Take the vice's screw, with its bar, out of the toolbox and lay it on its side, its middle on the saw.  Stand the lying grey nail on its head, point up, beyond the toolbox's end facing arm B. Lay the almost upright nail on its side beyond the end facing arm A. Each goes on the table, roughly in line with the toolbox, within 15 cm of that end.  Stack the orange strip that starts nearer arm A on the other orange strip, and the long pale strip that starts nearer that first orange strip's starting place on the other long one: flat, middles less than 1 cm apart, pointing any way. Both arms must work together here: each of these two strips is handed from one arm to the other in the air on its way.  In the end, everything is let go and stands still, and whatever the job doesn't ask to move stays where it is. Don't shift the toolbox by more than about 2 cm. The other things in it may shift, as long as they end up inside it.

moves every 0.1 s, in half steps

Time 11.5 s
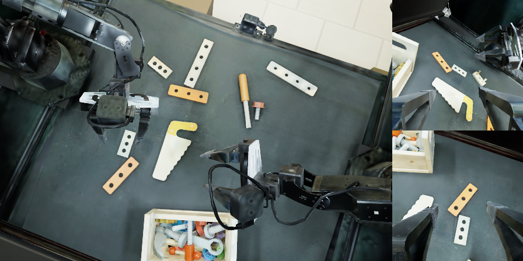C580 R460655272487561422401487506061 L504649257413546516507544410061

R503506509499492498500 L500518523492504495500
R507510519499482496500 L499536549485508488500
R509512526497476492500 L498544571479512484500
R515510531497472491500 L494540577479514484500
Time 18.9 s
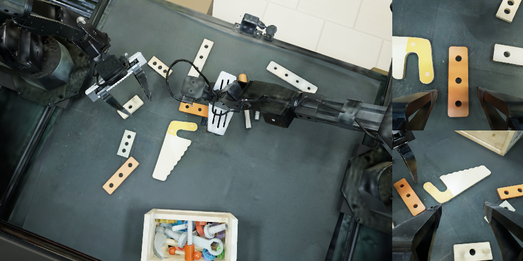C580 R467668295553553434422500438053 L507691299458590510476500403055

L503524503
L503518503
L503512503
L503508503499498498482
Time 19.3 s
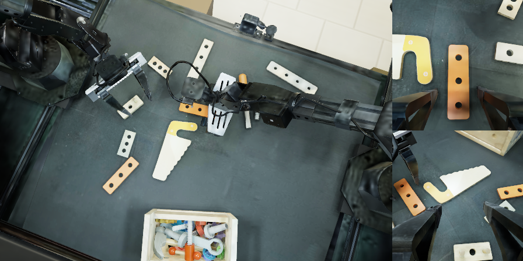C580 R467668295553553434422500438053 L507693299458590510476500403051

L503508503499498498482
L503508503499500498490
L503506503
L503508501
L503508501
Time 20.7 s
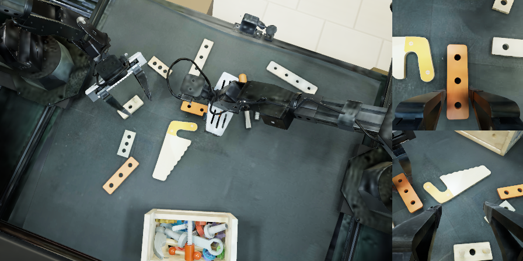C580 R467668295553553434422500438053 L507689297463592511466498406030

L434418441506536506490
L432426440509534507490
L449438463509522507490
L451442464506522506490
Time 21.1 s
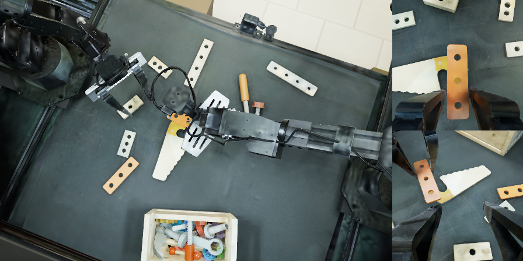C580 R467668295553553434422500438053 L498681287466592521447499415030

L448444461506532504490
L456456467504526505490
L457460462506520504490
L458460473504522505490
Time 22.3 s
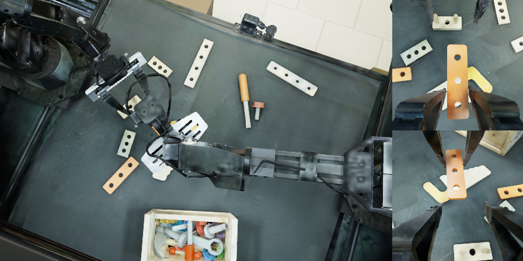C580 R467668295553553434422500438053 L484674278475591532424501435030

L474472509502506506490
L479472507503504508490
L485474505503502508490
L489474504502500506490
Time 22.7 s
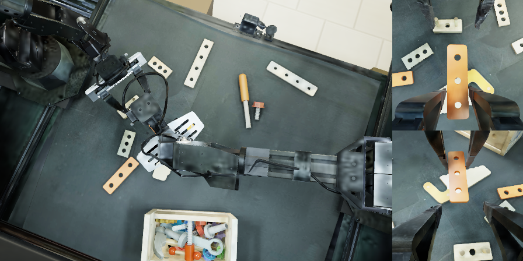C580 R467668295553553434422500438053 L482673279475591532423501436030

L491476503502500506490
L491476503502500506490
L491476503502500506490
L491478503502500506490
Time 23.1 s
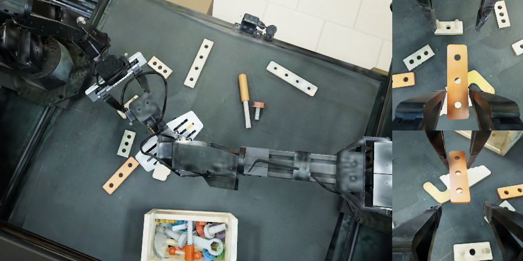C580 R467668295553553434422500438053 L481672279475591532423501436030

L495482504
L497486503
L498488501
L498488501
L498490501
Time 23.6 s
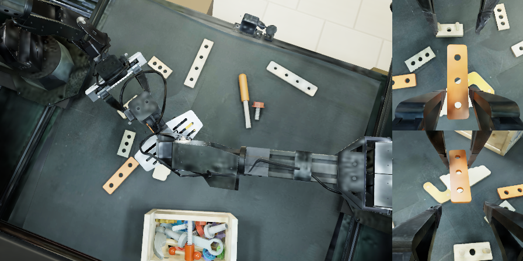C580 R467668295553553434422500438053 L481671279474591533423501436030

L500492500
hold
hold
hold
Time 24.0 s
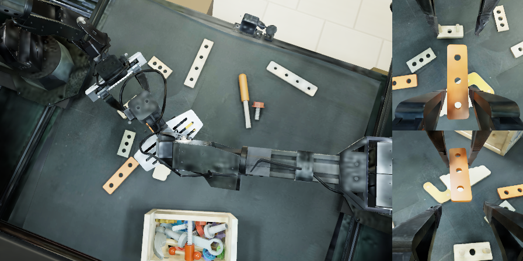C580 R467668295553553434422500438053 L481670279473590533423500436030

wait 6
R507504491502498499495
R515506482503496501495
R516508475
R516504479
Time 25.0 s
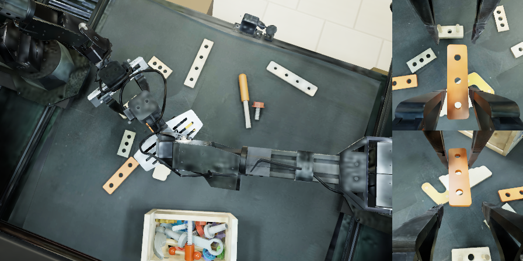C580 R468669292553554435423500436048 L481670279473590533423500436030

R516500486500498500500
R517498488
R516502486
R516500486
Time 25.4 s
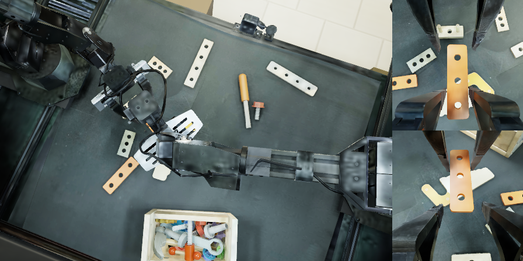C580 R470670291554555436424499435048 L481670279473590533423500436030

R514500486
R512502487
R511500490
R508498493
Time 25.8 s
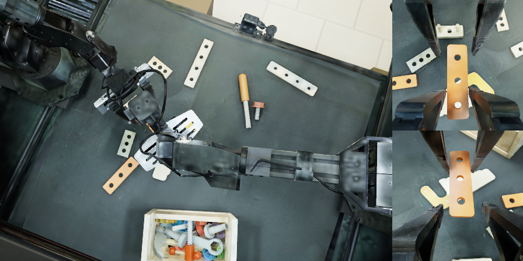C580 R471671290554555436424499435048 L481670279473591533423500436030

R506496494499502498488
R507494495501502497488
R507494495501502497494
R507494495
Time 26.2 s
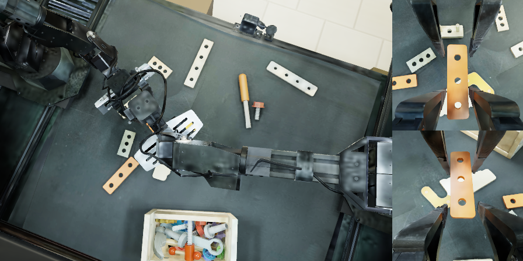C580 R472671289554555436424500435037 L481670279473591533423500436030

R503496497
R501496497
R501498497500500500477
R501498497500500500477
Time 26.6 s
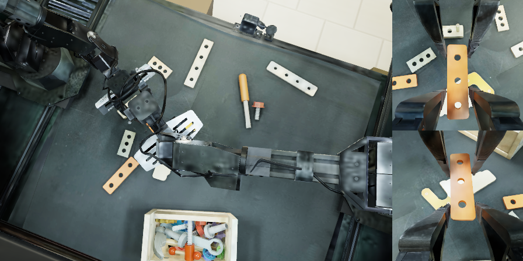C580 R472671289554555436423501436030 L481670279473591533423500436030

R500498500498500501485
R500498500498500501485
R500498500498498501485
hold
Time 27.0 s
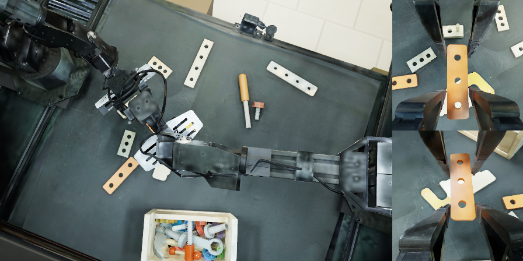C580 R472671289554555436423500436030 L481670279473591533423500436030

hold
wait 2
L499500503500500500521
L499500503500500500521
L500502500500500500514
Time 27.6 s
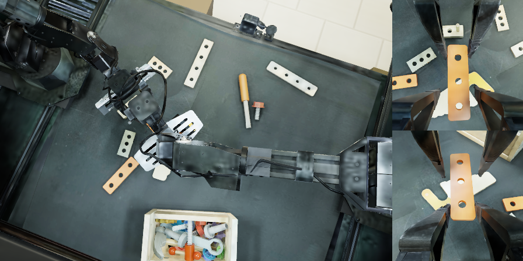C580 R472670289554554436424499435030 L481670279473591533423500437048

hold
R497504499
hold
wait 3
L513476495500502500500
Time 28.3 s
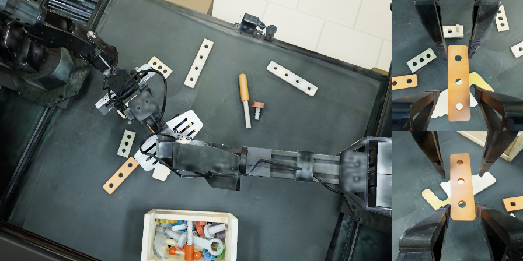C580 R472670289555554436424500435030 L481670279473590533423500437049

L526450489500506500500
L548454508503518501500
L560470525503526501500
L558490530504524499500
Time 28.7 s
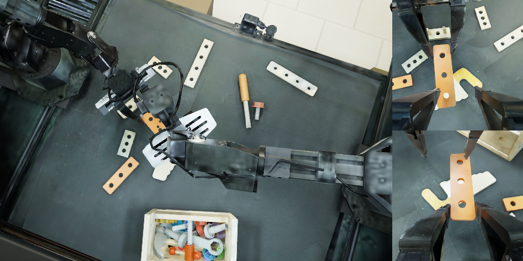C580 R472670289554554436424500435030 L489664281476590537416500445049

R489502504501500504490 L560496542504528499500
R478504510504500505490 L564500549504532501500
R478502510504500505490 L558500543504528501500
R473506495509494512490 L559504545504528499500
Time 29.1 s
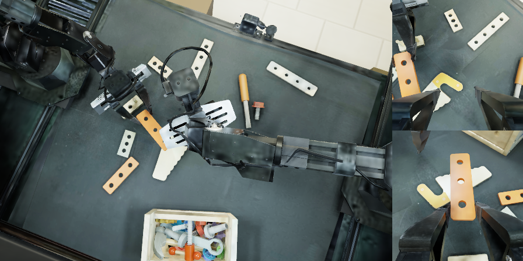C580 R469671289552558437424498435030 L499664289483589542408500462049

R467512480513488519490 L563504545504530499500
R466512472515492518490 L557502541502528499500
R462516460516490515490 L561504546504528499500
R461520457517484513490 L564506547504532499500
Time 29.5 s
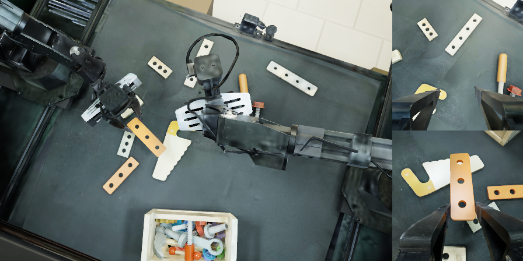C580 R462675284548569446430494429030 L508664297490588546402500479049

R463516456516486509490 L558504543504528499500
R471510461510486503490 L561506544504528499500
R482504473509484501490 L565506545504530499500
R492502477502488493490 L548506532502522499500
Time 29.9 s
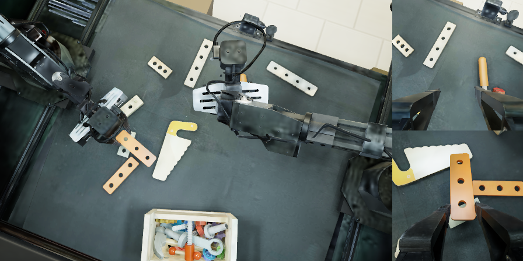C580 R455678277548575455436495423030 L518664304498587549400499497049

R496500478500492489490 L536504523501516497500
R492504471501492485490 L538508523501518497500
R479510459505494483490 L548506532503522497500
R463514445502496476490 L536506523501516497500
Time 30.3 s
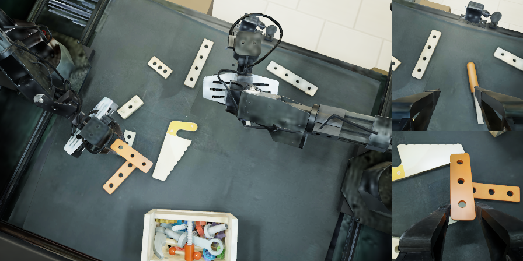C580 R451680272555573459442498418030 L524664309503586550400499507049

R462516448494490472490 L519506512501508497500
R468510452492492471490 L509506501
R476512464493498475490 L503506497
R486514473493498479490 L505506496
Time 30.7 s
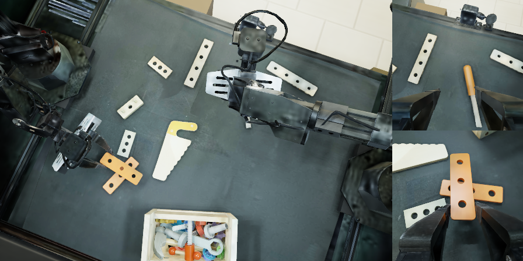C580 R444684264565564459446501416030 L525664310504586551400499510049

R489512474492500484490 L505506496
R491508476493502486490 L503504497
R492504477491502488490 L501504497
R495500481491500488490
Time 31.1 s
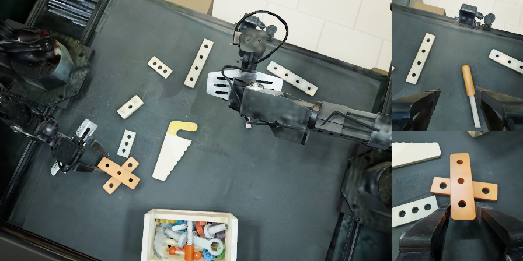C580 R442687262569559458447503416030 L526665310505586551401500510049

R498496482492500490490
R499500485491502493490
R502504489490500495490
R501506491490500495490
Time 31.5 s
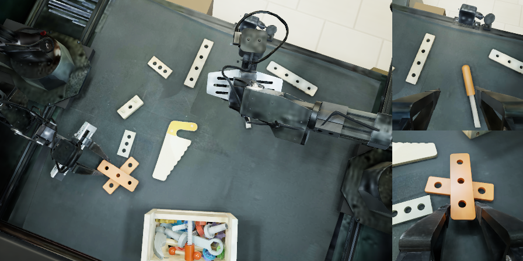C580 R442689260571555456447501415030 L526665310505586551401500510049

R502502493492502496490
R502496495494502496490
R501494497
R502494499
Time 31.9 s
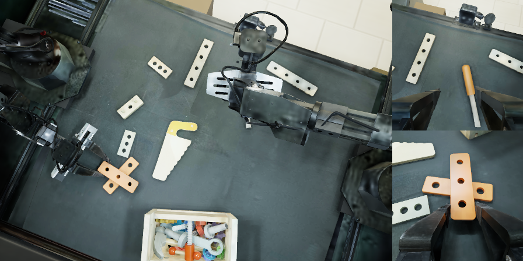C580 R442689260571554455446500416030 L526665310505586551400500510049

R502494499
R502494499
R502494499
hold
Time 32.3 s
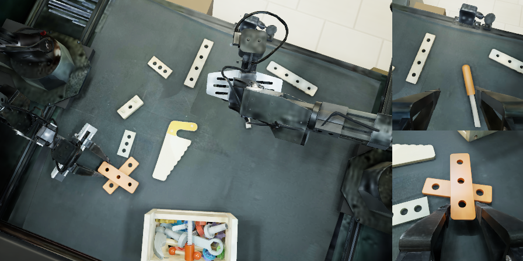C580 R442689259572553454446499416030 L526665310505586551400500510049

hold
hold
R501508504502500499490
R505518509
R505522509
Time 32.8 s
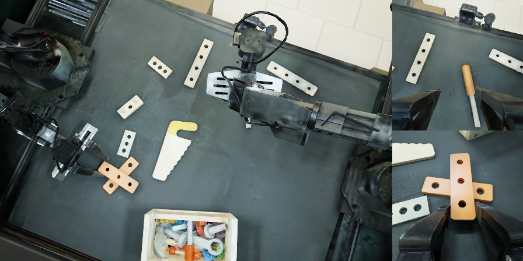C580 R442690260571552454446499416030 L526665310505586551400500510049

R504518505
R504512505
R504508505
R504504505
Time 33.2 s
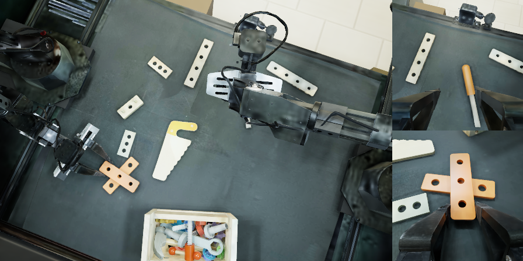C580 R442692260571552454446500416030 L526665310505586550400500510049

R504502505
R504502505502500499514
R504502505502498499513
R504504505503498501510
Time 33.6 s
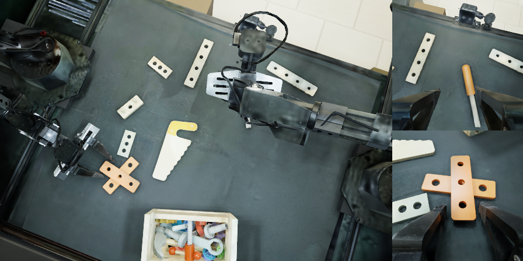C580 R442692260571552454446500416041 L526665310505586550400500510049

R503502503
hold
hold
hold
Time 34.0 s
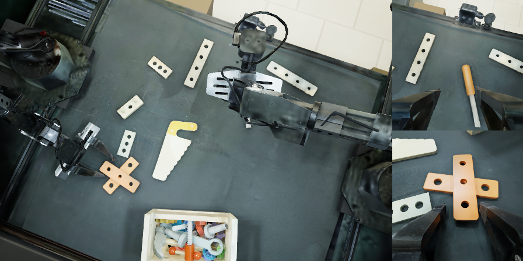C580 R442692261572553455446500416042 L526665310505586550400500510049

R496474499
R494448502504500499500
R498434507495498504500
R501438515487494511500
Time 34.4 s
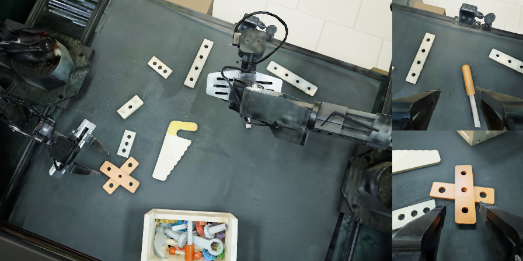C580 R442684262571554455447500415042 L526665310505586550400500510049

R515452531479486518500
R529466540474480522500
R536474547471478525500
R538478548470476523500
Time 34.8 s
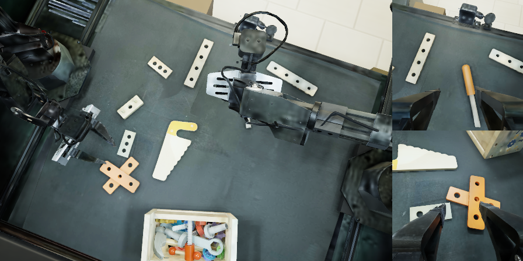C580 R448678269569556455459480411042 L526665310505586550400500510049

R539480550472474523500
R539482550473474520500
R542482551473472520500
R542484553475472520500
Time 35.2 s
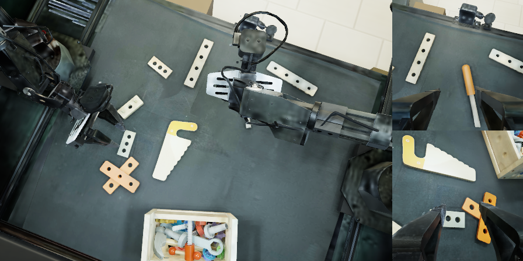C580 R455674279570558458479460411042 L526665310505586550400500510049

R545488554479470518500
R546490556481468519500
R548492557481468519500
R552488556481466519500
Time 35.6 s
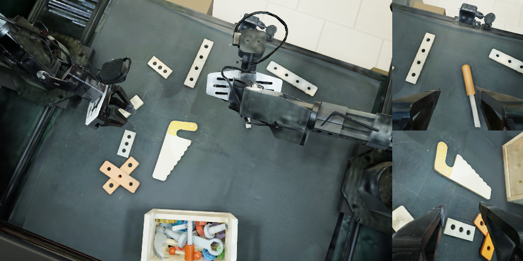C580 R463673290570562465505448415042 L526665310505586550400500510049

R557488558486468520500
R557490558487468522500
R560492559487468524500
R560494561487470524500
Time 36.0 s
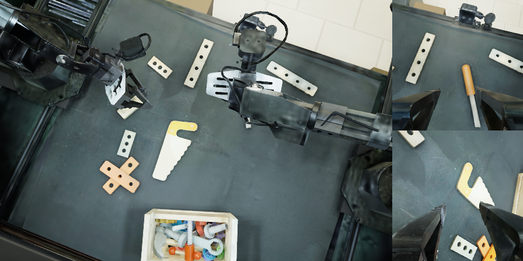C580 R472673302566570475530444423042 L526665310505586550400500510049

R543494538491482516500
R542496540491482516500
R550494546490478520500
R545494541493480517500
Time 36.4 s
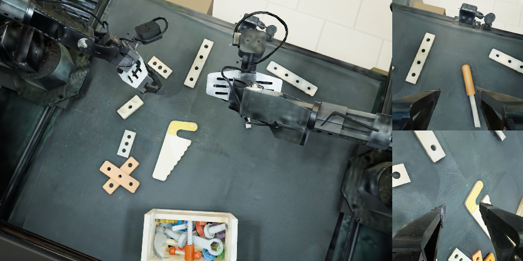C580 R478673310560577479548444432042 L526665310505586550400500510049

R547496547496484518500
R552500551495484523500
R546498545496484518500
R545502550499484522500
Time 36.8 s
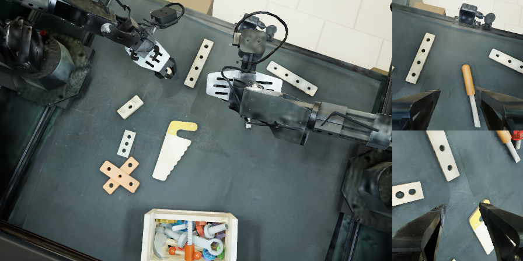C580 R485674318551584483562450439042 L526665310505586550400500510049

R551506552499484528500
R543504544499488522500
R543508548500488523500
R549512553501486527500
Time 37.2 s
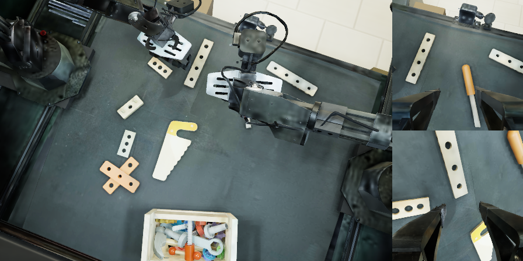C580 R491677326538592486574461445042 L526665310505586550400500510049

R541510543501488521500
R542514545504488524505
R545520548506486528505
R539514543504490522500
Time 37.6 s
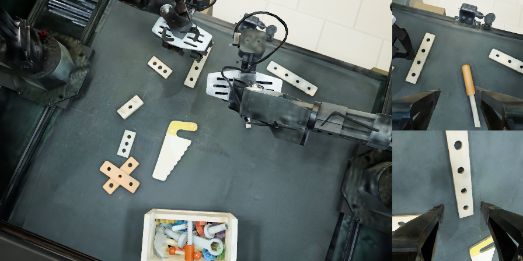C580 R497682334522597490584476451046 L526665310505586550400500510049

R536512540507490519500
R536510536506490517500
R534510535507492514500
R530506530507492512500
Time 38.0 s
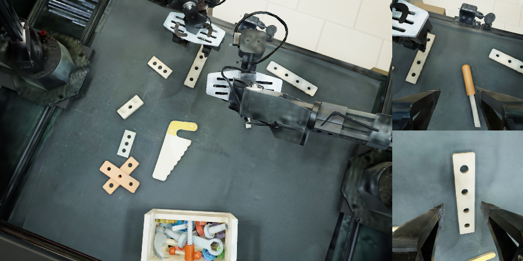C580 R501686339511599494589488455046 L526665310505586550400500510049

R523500523505494507500
R521496518504496505500
R523496517504496505500
R521496518506494504500
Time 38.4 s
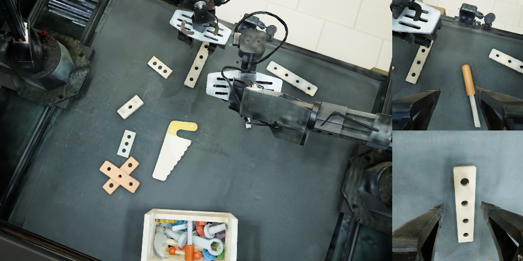C580 R504687342505600496590494457046 L526665310505586550400500510049

R521494516505494502500
R519494517505496502500
R519494517503496503500
R518492515
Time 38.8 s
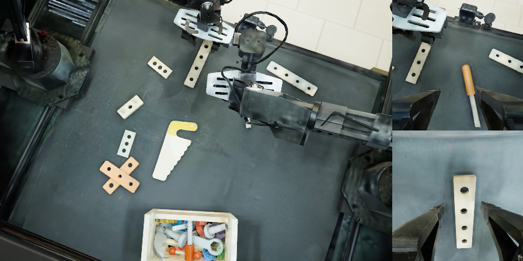C580 R505689344501600498591498459046 L526665310505586550400500510049

R515490512
R512488509
R512486504
R512486504
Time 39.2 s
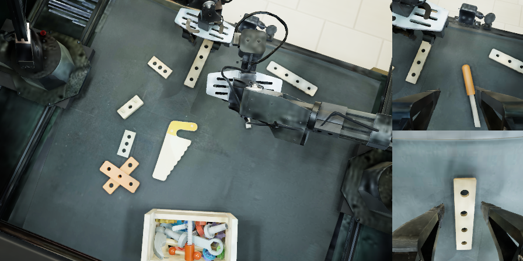C580 R505689344501600498591498460046 L526665310505586550400500510049

R512486504
R510488503
R505492502
R503494501
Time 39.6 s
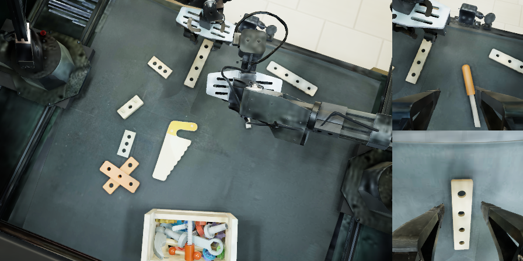C580 R506688345502600498592498460046 L526665310505586550400500510049

R503496501
R503496501
R503496501
R501496502
R501496502
R500496500
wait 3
